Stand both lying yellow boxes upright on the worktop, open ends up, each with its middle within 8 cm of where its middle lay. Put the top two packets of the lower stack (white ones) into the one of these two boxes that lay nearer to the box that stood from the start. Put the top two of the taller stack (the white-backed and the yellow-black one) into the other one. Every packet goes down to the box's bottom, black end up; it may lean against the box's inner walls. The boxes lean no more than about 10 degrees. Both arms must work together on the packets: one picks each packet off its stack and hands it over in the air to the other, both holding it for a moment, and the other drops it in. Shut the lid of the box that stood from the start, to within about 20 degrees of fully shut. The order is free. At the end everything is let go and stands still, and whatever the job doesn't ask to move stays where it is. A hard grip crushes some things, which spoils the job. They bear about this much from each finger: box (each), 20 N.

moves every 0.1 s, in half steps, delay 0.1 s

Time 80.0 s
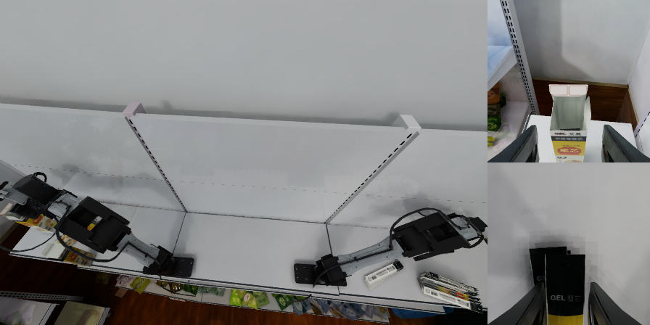C551 R700716306526596501504500400032 L293655324404528500500500600045

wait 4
R502498500
R504498502502500498500
R506498501
R506500501502500496500
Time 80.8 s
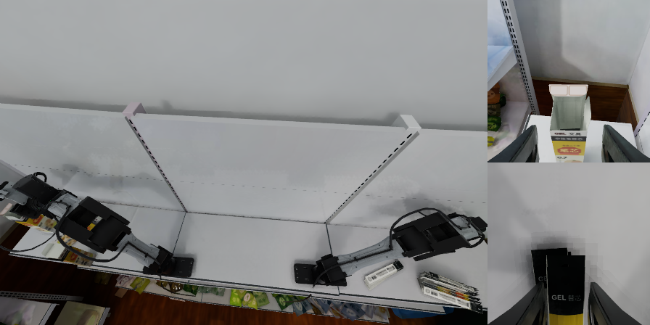C551 R700715306527596501504500400032 L293655324404528500500500600045

R506500503
R504502502
R500504500
R500508500
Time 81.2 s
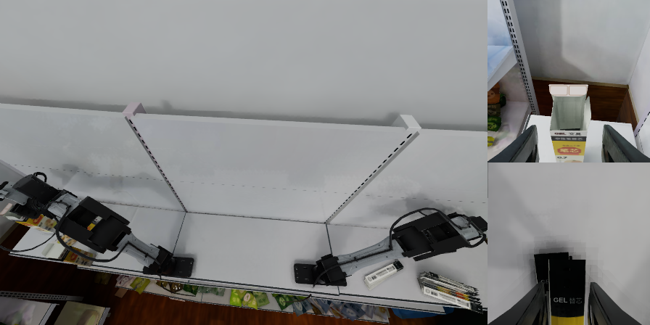C551 R701714307528596501504500400032 L293655324404528500500500600045

R498508502
R498508500
R494508500
R494508500
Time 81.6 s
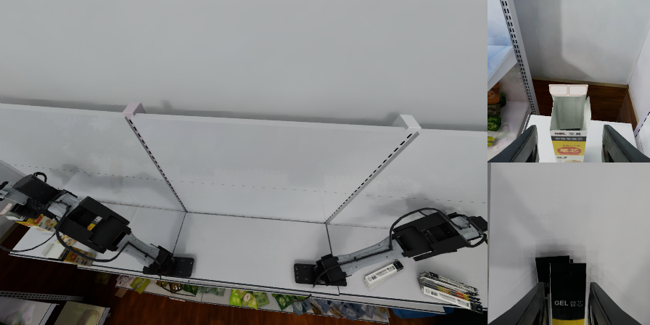C551 R701714307529596501504500400032 L293655324404528500500500600045

R494508500
R494508499
R494508499
R496506500
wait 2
